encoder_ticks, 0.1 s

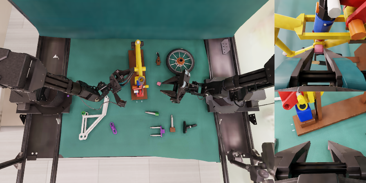R joints -1 1 69 18 -40 -2, 39 -127 65, 20 83 -53, 96 -28 -7, 38. L joints -6 14 49 -43 -71 111, 94 34 165, 58 -82 2, 5 1 -100, 19. Camera -150 25 793, 22 -2 -97, 0 -100 2
2036,2064,2838,2250,1592,2031,38,1982,2213,2609,1557,1237,3306,19

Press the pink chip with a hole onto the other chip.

2053,2095,2874,2297,1518,2017,38,1981,2215,2610,1557,1236,3305,0
